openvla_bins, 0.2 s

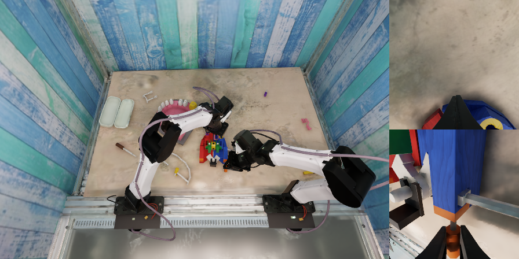R 139 162 931, -53 41 74, 85 31 44, 12. L 111 4 1029, 22 26 94, 84 44 -32, 0. Camera 924, -2 -50 -86

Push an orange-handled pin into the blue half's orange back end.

128 128 128 128 128 128 20 128 128 128 128 128 128 0
